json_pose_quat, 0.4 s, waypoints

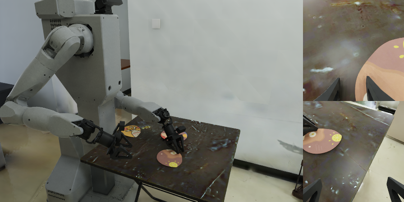R 388 -354 133, 78 35 -52, 41 -91 0, 89. L 558 -94 15, 60 -40 -69, -54 -84 2, 35. Camera 766 -1130 677, -32 89 -34, 94 34 0
{"right": {"position": [0.388, -0.354, 0.133], "rotation": [0.101, -0.853, -0.181, -0.479], "gripper": 0.089}, "left": {"position": [0.558, -0.094, 0.015], "rotation": [0.119, 0.884, -0.257, 0.373], "gripper": 0.035}}

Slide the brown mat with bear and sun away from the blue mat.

{"right": {"position": [0.390, -0.359, 0.135], "rotation": [0.096, -0.854, -0.180, -0.478]}, "left": {"position": [0.541, -0.119, 0.013], "rotation": [0.127, 0.885, -0.262, 0.364], "gripper": 0.034}}
